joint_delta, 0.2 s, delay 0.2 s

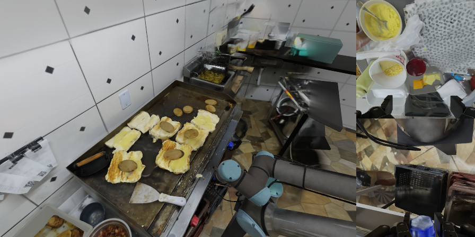R joints 85 -136 158 -124 -112 -9, 205 -496 88, 14 -39 -91, 0 92 -39, 41. L joints 73 -126 111 -104 -81 -16, 377 575 431, 51 0 -86, -3 100 -1, 87. Camera 147 8 904, 40 -64 -65, -85 -53 1

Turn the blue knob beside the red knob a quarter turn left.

R740684505412288724501
